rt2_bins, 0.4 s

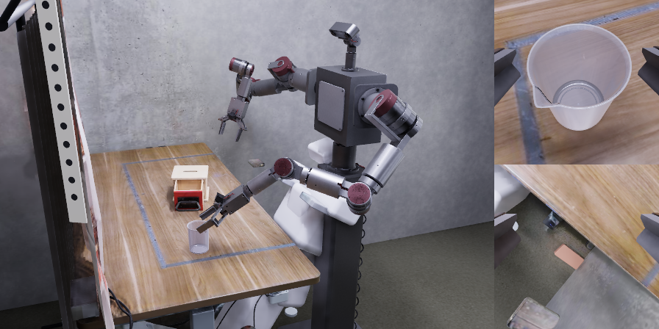R 320 -472 147, 32 -1 -95, 61 -76 22, 82. L 671 286 97, 76 -27 -59, -34 -94 0, 83. Camera 1028 1738 857, -32 -88 -34, -94 34 0

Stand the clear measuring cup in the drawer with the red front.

0 128 128 128 128 128 128 2 135 125 125 128 128 128 0
